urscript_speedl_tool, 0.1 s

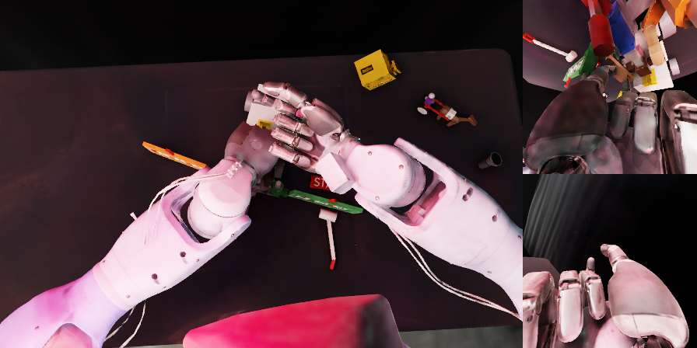R 3 619 249, -81 -45 38, 46 -88 -6, 25, tips -51 -71 199, -47 -104 198, -28 -75 101, -8 -76 93, 11 -84 84. L 19 847 205, 12 99 12, 15 -14 98, 20, tips -46 80 194, -45 109 193, -28 79 97, -7 80 91, 12 87 82. Camera 946, 0 98 20, 100 0 0

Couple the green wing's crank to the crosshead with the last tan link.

speedl(in_tool([0.000, 0.000, 0.000, 0.00, 0.00, 0.00]), a=5) # right
rq_move(179) # right
set_thumb([0.000, 0.000, 0.000]) # right
set_index([0.000, 0.000, 0.000]) # right
set_middle([0.000, 0.000, 0.000]) # right
set_ring([0.000, 0.000, 0.000]) # right
set_little([0.000, 0.000, 0.000]) # right
speedl(in_tool([0.007, -0.010, -0.004, 0.02, 0.00, 0.08]), a=5) # left
rq_move(255) # left
set_thumb([0.000, 0.000, 0.000]) # left
set_index([0.000, 0.000, 0.000]) # left
set_middle([0.000, 0.000, 0.000]) # left
set_ring([0.000, 0.000, 0.000]) # left
set_little([0.000, 0.000, 0.000]) # left
